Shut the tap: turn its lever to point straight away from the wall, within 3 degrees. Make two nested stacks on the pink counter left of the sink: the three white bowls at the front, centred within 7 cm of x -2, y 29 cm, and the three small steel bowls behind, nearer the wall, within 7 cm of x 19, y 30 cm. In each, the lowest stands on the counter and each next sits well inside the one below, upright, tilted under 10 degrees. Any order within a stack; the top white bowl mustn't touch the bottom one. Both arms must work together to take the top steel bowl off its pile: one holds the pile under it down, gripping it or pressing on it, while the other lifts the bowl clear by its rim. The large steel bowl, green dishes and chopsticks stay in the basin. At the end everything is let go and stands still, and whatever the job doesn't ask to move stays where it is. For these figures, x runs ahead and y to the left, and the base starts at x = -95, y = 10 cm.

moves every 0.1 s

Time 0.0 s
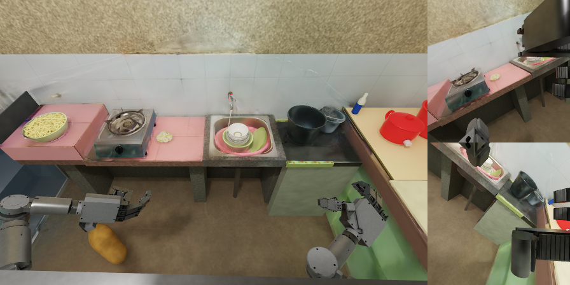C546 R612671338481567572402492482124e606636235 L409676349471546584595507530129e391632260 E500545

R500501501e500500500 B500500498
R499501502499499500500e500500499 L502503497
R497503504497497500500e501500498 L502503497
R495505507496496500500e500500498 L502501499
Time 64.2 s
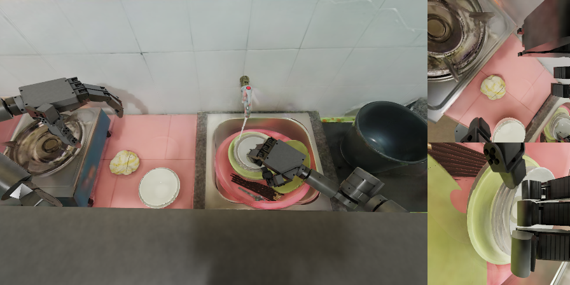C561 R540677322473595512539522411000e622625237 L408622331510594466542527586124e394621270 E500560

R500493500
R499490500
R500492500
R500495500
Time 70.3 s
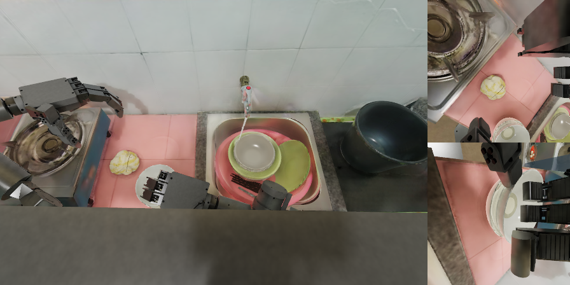C561 R461653286458589516563541434013e581627238 L408622331510594466542527586124e394621270 E500560

R501496500501500500512
R501497500500501500510
hold
hold
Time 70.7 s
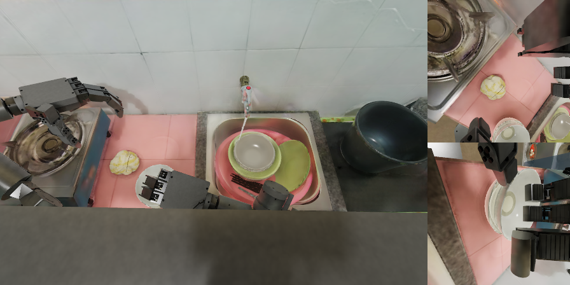C561 R461652287458589517563541434023e582628237 L408622331510594466542527586124e394621270 E500560

hold
hold
R500496500
R500492500
R504486501
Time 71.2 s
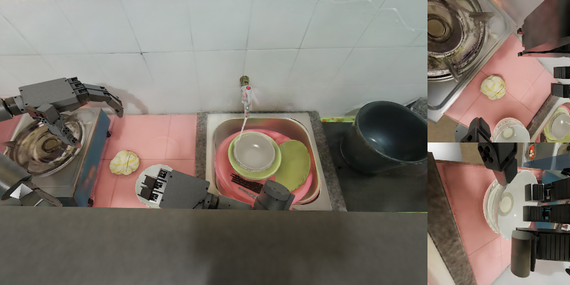C561 R461649286458589516563541434023e584628238 L408622331510594466542527586124e394621270 E500560

R507481502500500499500 Le492503493
R520483504498502497508 L507501500e497504492
R533487507497504496508 L513502499499499501500
R549496509496505495514 L528503499497498502500
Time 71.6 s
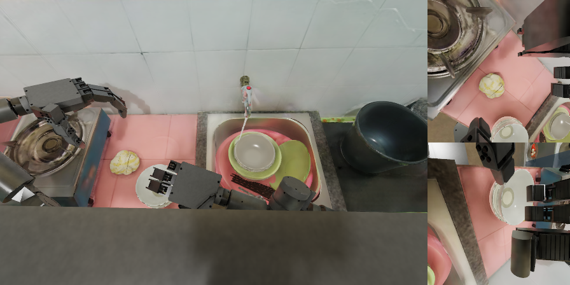C561 R472642288463592514562536430033e597629243 L413623331509593465541529587124e396622268 E500560

R560503511494505494512 L540504499497497504500
R562507513494506493517 L551505499497497505500
R561508515494507493513 L558506499496497505500
R554512518495507495518 L561506498496496505500
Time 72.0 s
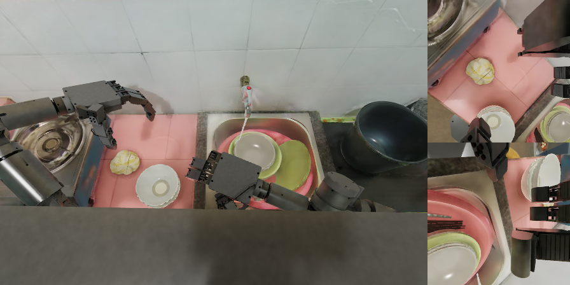C561 R498644294472596509557524421056e620625246 L435626330504591460534537586124e412623262 E500560

R547514521497507497515 L561506498497496505500
R541516524499508499520 L559507499497497505500
R537518526500508499516 L558508500497497505500
R535519526500508499521 L553511502498497504500e539487478
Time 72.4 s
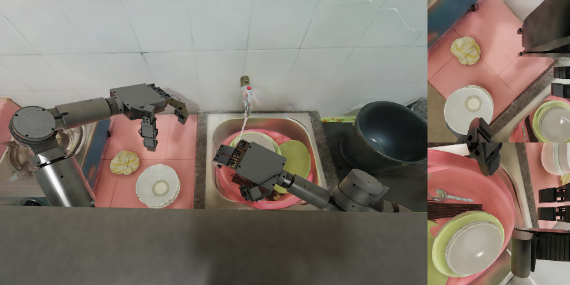C561 R514650303475596510549521415078e628624240 L458628329499590456527543586124e428620255 E500560

R535519527500509500516 L549515503499497503500e534487477
R534519527500508500520 L545519505500497502500
R533518527500508500516 L541521507502498502500
R530516524500508500517 L539523507502498502500
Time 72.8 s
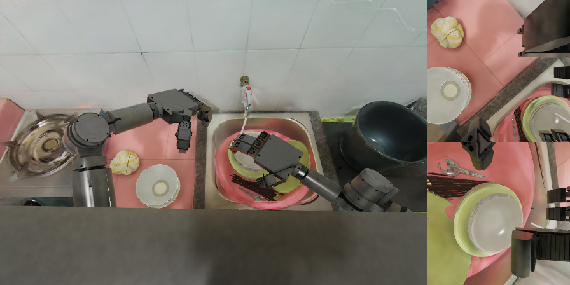C561 R532659317477596514536521409110e627624231 L479637332496590456521544587124e440615246 E500560

R526514521500506500512 L539523507502498502500
R518509515500504501509 L539523507502498501500
R510505509500503501506e492503494 L538523507502498501500
R504503504 L534523506502498502500
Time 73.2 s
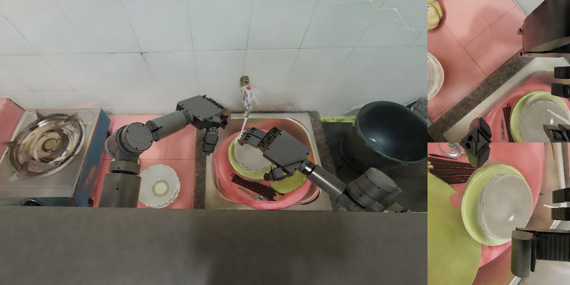C561 R539663322477596515530521407121e624625228 L495648335495591458517542589124e444612243 E500560

L531523506502499501500e500499504
L522524504e493504505
L514524502502499501500
L508522500
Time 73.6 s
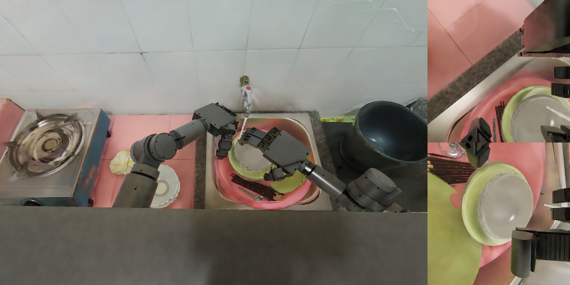C561 R539663322477596515530522407121e623625228 L504658336494591459515541590124e444612244 E500560

L503520499e488508503
L501514498e488508504
L500509499
L500505499
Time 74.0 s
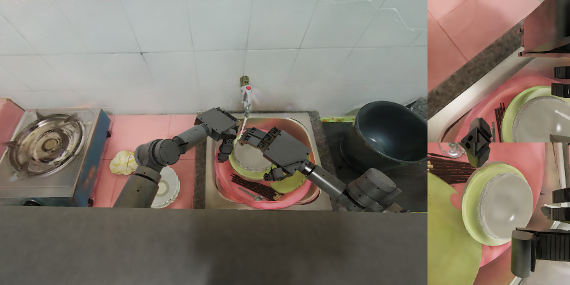C561 R539663322477596515530522407121e623625228 L504663335494591459515541590124e441614245 E500560

L501502499
hold
hold
hold
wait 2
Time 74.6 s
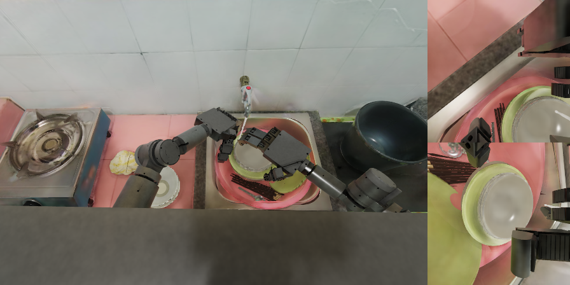C561 R539663322477596515530522407121e623625228 L505663336494591460515541590124e441614245 E500560

hold
hold
R500501499499500499492 L501503499
R501502499498500499492 L502505498
R501504499498500500482 L504507497
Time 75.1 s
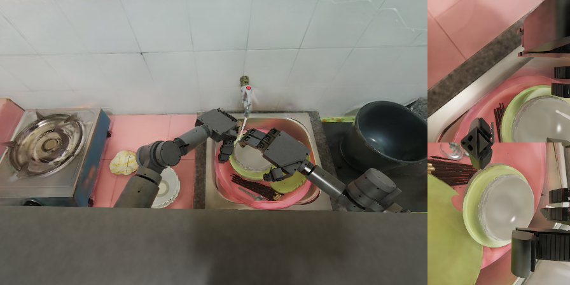C561 R539663322477596513530520407112e624625228 L505664335494591460515541590124e440614245 E500560

R501506499497500499481 L504509497
R502506498496500499487 L503509497
R502505498496500499480 L503507498
R502506498496500499486 L504504498
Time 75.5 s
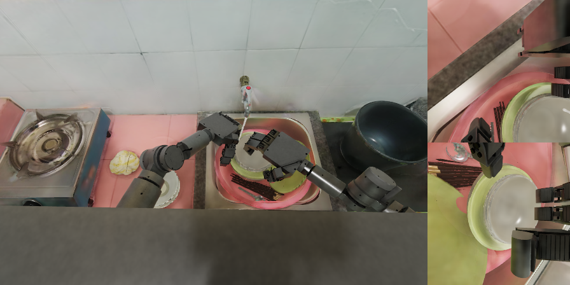C561 R540666321478597508531514406056e627624230 L507668334494591460515541590124e440614245 E500560

R502506499496500499481 L505501497
R502506499496500499487 L504500497
R502506499496500498481 L503500498
R501505498497500499496
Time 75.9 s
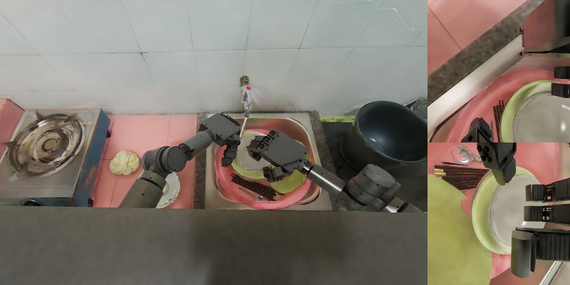C561 R540668320480598502531509405022e629623233 L508668334494592460515540590124e441614245 E500560

R501503499498500499492
R501502499499500499505
hold
hold
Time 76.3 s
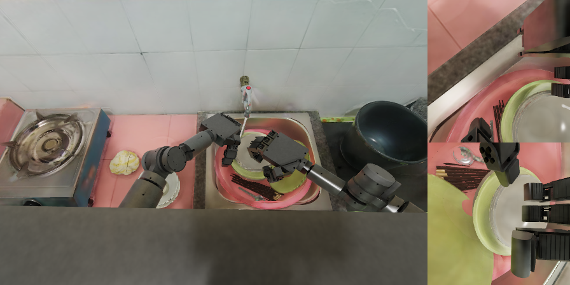C561 R540669320480598501531507405018e630623234 L508668334494592460515540590124e441614245 E500560

hold
R500504501
R499507501
R499512501
R498515501501500500500
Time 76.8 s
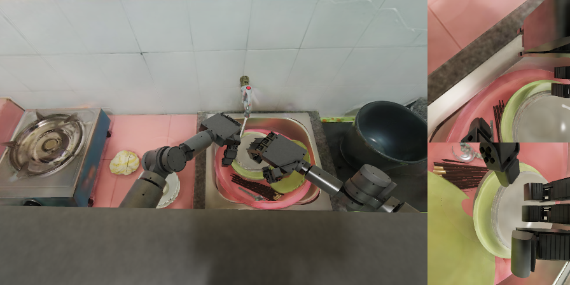C561 R540673321481598501531507405018e627624233 L508668333494592460515540590124e441614245 E500560

R498514500
R499512499
R500508500
R500505500
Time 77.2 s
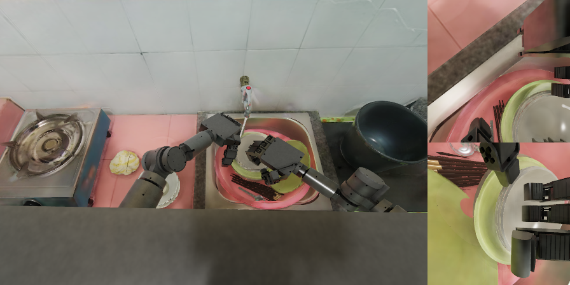C561 R540677321480598502531508405018e623625232 L508668333494592460515540590124e441614245 E500560

R500503500
hold
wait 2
R500501500
R500502499
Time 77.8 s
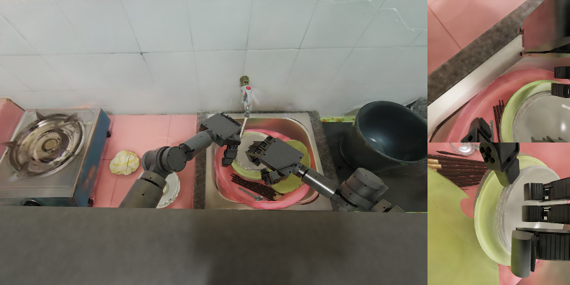C561 R540678321480598502531508405018e622626231 L508668333494592460515540590124e441614245 E500560

R500503499
R500503499500500501494
R500503500500500501494
R500503500
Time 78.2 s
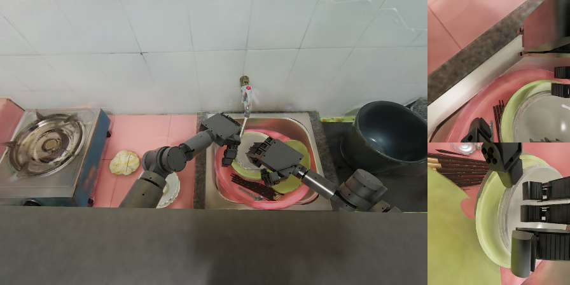C561 R540679320480598502531508405011e621626231 L508668333494592460515540590124e441614245 E500560

R500502499500500500496
R500502499
R500503500500500500506
R500502500
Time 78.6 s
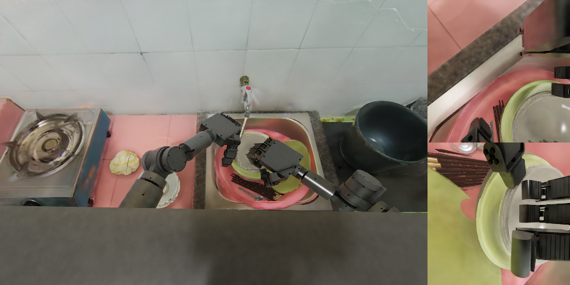C561 R540680320480598502531508405005e620626231 L508668334494592460514540590124e441614245 E500560

R499502499501500500495
R500503499500500499494
R500503499
hold
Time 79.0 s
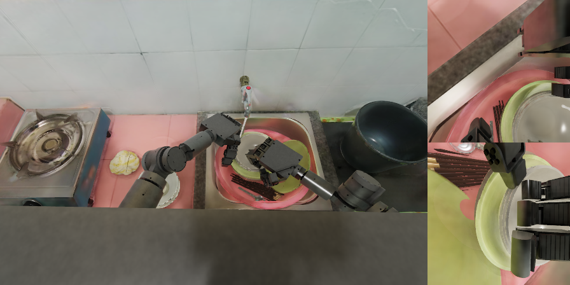C561 R540680320480598502531509405000e620626230 L508668334494592460514540590124e441614245 E500560

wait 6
L500501500
L500502500
L500503500
L500503500
